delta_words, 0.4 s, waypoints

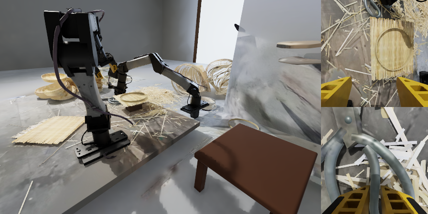R -317 365 1024, -28 96 8, 28 0 96, 12. L -269 128 724, 6 87 49, 78 -35 52, 56. Camera 458, 0 40 92, 100 0 0

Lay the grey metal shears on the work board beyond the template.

R left 4 down 2 near 5 tipleft 1 close 12 L right 0 tipaway 0 open 1
